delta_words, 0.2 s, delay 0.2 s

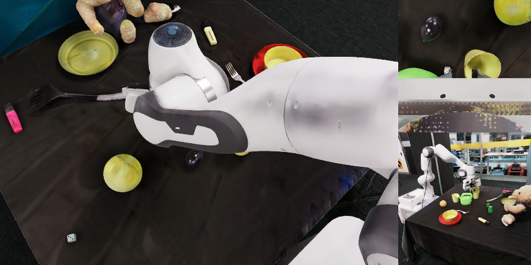R -71 657 382, -10 100 -1, -100 -10 1, 26. Camera 761, 1 89 46, 100 -1 0

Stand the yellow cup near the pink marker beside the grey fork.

R left 3 down 22 away 2 tipaway 0 open 1
